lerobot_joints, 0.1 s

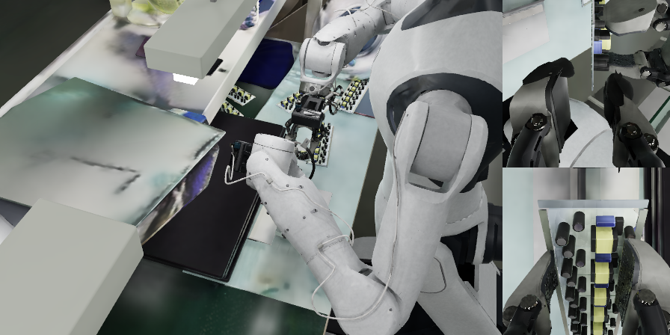R joints -32 -40 16 -126 -29 -17 54, 267 -1 176, 0 65 -76, 100 -1 -1, 43. L joints 77 -51 -70 -127 0 38 -74, 271 66 213, 0 -74 -67, 0 -67 74, 21. Camera 90 878 1044, 23 -66 -72, -94 -33 0
{"right_j1.pos": -32.1, "right_j2.pos": -39.9, "right_j3.pos": 16.1, "right_j4.pos": -125.7, "right_j5.pos": -28.7, "right_j6.pos": -17.3, "right_j7.pos": 54.1, "right_grip.pos": 36, "left_j1.pos": 77.3, "left_j2.pos": -50.8, "left_j3.pos": -70.5, "left_j4.pos": -126.8, "left_j5.pos": 0.2, "left_j6.pos": 38.4, "left_j7.pos": -73.6, "left_grip.pos": 17}

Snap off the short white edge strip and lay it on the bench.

{"right_j1.pos": -32.3, "right_j2.pos": -40.1, "right_j3.pos": 16.4, "right_j4.pos": -125.4, "right_j5.pos": -29.3, "right_j6.pos": -17.6, "right_j7.pos": 52.5, "right_grip.pos": 0, "left_j1.pos": 77.3, "left_j2.pos": -50.8, "left_j3.pos": -70.5, "left_j4.pos": -126.8, "left_j5.pos": 0.2, "left_j6.pos": 38.4, "left_j7.pos": -73.6, "left_grip.pos": 16}
